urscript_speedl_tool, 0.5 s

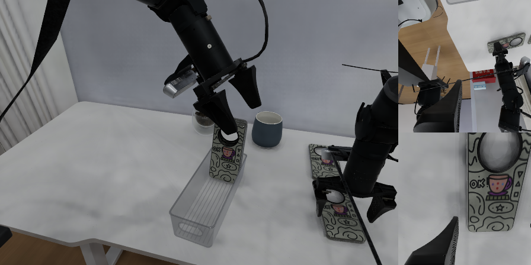R 313 470 420, -1 100 -1, 99 1 -17, 98. L 73 232 427, 51 81 -29, 50 0 86, 97. Camera 516, 0 54 84, 100 0 0

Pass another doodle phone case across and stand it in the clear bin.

speedl(in_tool([-0.003, 0.000, 0.048, 0.00, 0.00, 0.00]), a=5) # right
rq_move(1) # right
speedl(in_tool([0.000, 0.000, 0.000, 0.00, 0.00, 0.00]), a=5) # left
rq_move(0) # left
